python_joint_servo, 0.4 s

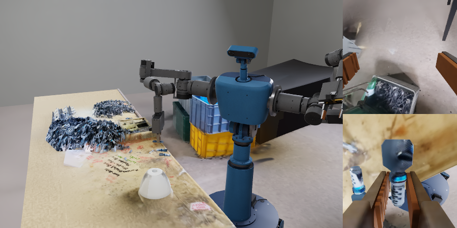R joints 19 31 -115 -83 -94 -57, 363 -362 46, 0 0 -100, -92 -40 0, 14. L joints -81 11 -112 -106 113 -6, 371 488 361, 67 0 -74, -38 -86 -35, 68. Base. Camera 1740 610 815, -79 -51 -34, -54 84 0
right.servo_j([0.339, 0.546, -2.012, -1.452, -1.649, -0.987])
right.gripper.move(0.014)
left.servo_j([-1.418, 0.200, -1.953, -1.852, 1.970, -0.099])
left.gripper.move(0.068)
base.move(0.000, 0.000, 0.000)

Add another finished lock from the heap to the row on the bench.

right.servo_j([0.276, 0.533, -2.026, -1.506, -1.610, -0.991])
right.gripper.move(0.000)
